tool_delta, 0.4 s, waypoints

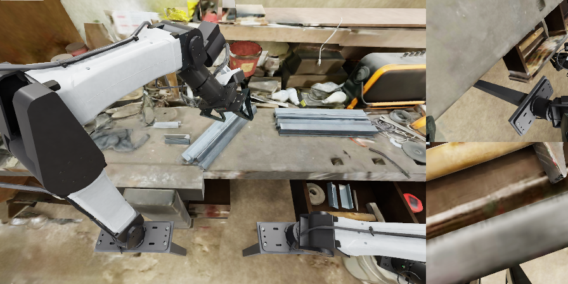R 551 673 35, 17 89 42, 93 0 -36, 22. L 59 343 332, 63 78 -6, 66 -57 -49, 98. Camera 561, 0 81 58, 100 0 0

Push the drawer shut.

R593473532506524492501 L499499500500500500501
